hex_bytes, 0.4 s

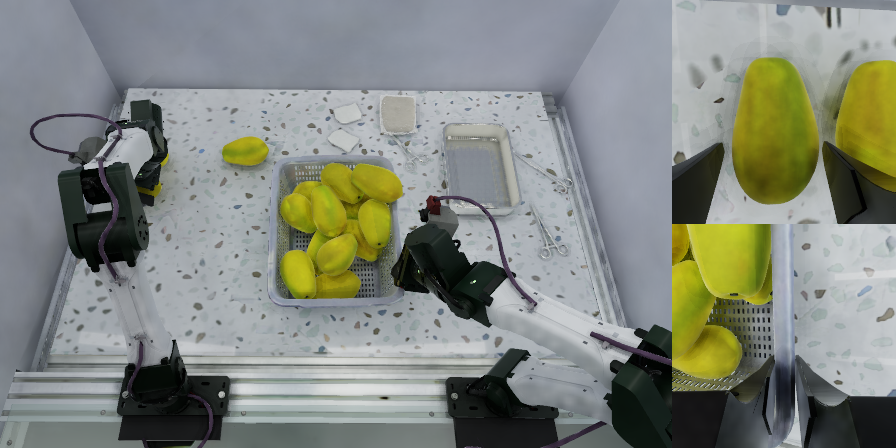R 129 865 380, -26 71 65, 94 33 1, 14. L -436 919 609, -61 78 14, 1 -16 99, 78. Camera 962, 0 87 49, 100 0 0

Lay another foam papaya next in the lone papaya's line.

800800800800800800FFF7627C54DC7C86D28B814D
